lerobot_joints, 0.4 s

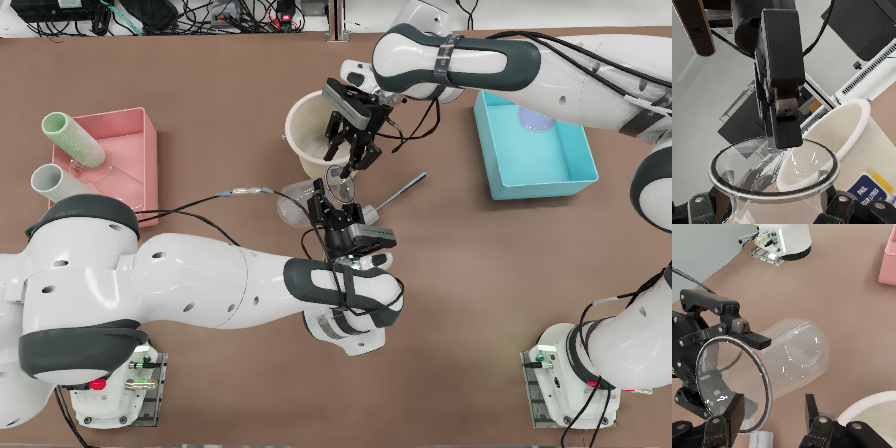R joints 15 23 29 -102 34 118 -99, 379 2 249, -46 47 -75, 80 59 -12, 52. L joints -78 34 -8 -113 89 83 -102, 339 17 233, 98 19 1, 14 -69 -71, 70. Camera -62 -14 1057, 35 2 -94, 0 -100 -2
{"right_j1.pos": 14.9, "right_j2.pos": 23.2, "right_j3.pos": 28.9, "right_j4.pos": -102.4, "right_j5.pos": 34.5, "right_j6.pos": 117.6, "right_j7.pos": -99.5, "right_grip.pos": 61, "left_j1.pos": -77.6, "left_j2.pos": 33.5, "left_j3.pos": -7.6, "left_j4.pos": -113.4, "left_j5.pos": 88.6, "left_j6.pos": 83.0, "left_j7.pos": -101.8, "left_grip.pos": 81}

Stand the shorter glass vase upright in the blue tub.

{"right_j1.pos": 14.4, "right_j2.pos": 22.6, "right_j3.pos": 29.9, "right_j4.pos": -103.4, "right_j5.pos": 37.4, "right_j6.pos": 118.6, "right_j7.pos": -100.2, "right_grip.pos": 61, "left_j1.pos": -77.5, "left_j2.pos": 33.5, "left_j3.pos": -7.7, "left_j4.pos": -113.5, "left_j5.pos": 88.8, "left_j6.pos": 83.1, "left_j7.pos": -101.7, "left_grip.pos": 34}
